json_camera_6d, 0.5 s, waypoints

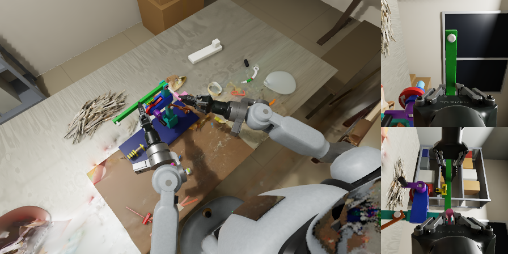R -36 -107 750, -96 -25 12, -1 -40 -92, 16. L -187 -79 737, -40 -82 40, -1 -43 -90, 20. Camera 960, 0 -44 -90
{"right": {"position": [-0.036, -0.107, 0.750], "rotation": [-0.277, 0.883, -0.379, -0.010, -0.397, -0.918], "gripper": 0.016}, "left": {"position": [-0.187, -0.079, 0.737], "rotation": [-0.915, 0.368, -0.163, -0.012, -0.431, -0.902], "gripper": 0.020}}

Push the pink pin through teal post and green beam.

{"right": {"position": [-0.039, -0.105, 0.750], "rotation": [-0.278, 0.883, -0.379, -0.009, -0.397, -0.918], "gripper": 0.000}, "left": {"position": [-0.186, -0.078, 0.738], "rotation": [-0.917, 0.366, -0.160, -0.016, -0.433, -0.901], "gripper": 0.000}}
